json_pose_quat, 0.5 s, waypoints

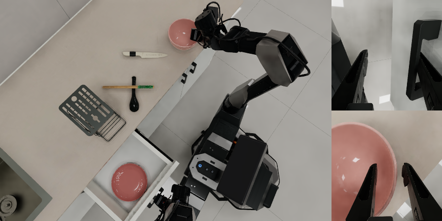R 291 -490 77, 50 -54 -68, -84 -51 -21, 31. L 103 230 -148, 38 19 -91, 92 -18 35, 61. Camera 174 37 802, 11 -20 -97, -88 -47 0
{"right": {"position": [0.291, -0.490, 0.077], "rotation": [0.107, 0.777, -0.485, 0.387], "gripper": 0.031}, "left": {"position": [0.103, 0.230, -0.148], "rotation": [0.054, 0.740, 0.637, 0.210], "gripper": 0.061}}

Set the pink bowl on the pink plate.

{"right": {"position": [0.291, -0.492, 0.066], "rotation": [0.107, 0.782, -0.484, 0.379], "gripper": 0.000}, "left": {"position": [0.104, 0.229, -0.148], "rotation": [0.057, 0.741, 0.636, 0.210], "gripper": 0.060}}
